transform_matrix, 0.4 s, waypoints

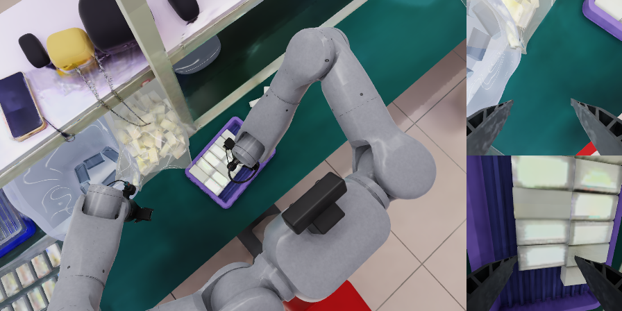R 300 -51 38, 20 3 -98, 96 17 21, 77. L 348 333 132, 0 0 -100, -77 -63 0, 81. Camera 120 124 1089, 18 -15 -97, -64 -77 0
right matrix: -0.173 0.964 0.203 0.300 0.985 0.170 0.032 -0.051 -0.004 0.206 -0.979 0.038; gripper: 0.077
left matrix: 0.633 -0.774 -0.002 0.348 -0.774 -0.633 0.001 0.333 -0.002 0.000 -1.000 0.132; gripper: 0.081

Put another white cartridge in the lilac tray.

right matrix: -0.169 0.964 0.204 0.300 0.986 0.166 0.031 -0.069 -0.004 0.206 -0.979 0.098; gripper: 0.083
left matrix: 0.633 -0.774 0.000 0.347 -0.774 -0.633 0.000 0.332 -0.001 0.000 -1.000 0.132; gripper: 0.082
